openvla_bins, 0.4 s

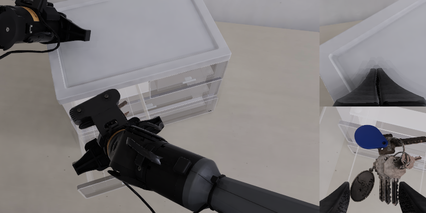R -88 64 587, -28 2 96, 85 -47 26, 54. L -192 -167 631, 21 -24 95, 95 27 -14, 0. Camera 717, 0 -48 -88

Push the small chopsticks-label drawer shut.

128 126 125 128 128 129 166 128 128 128 128 128 128 0
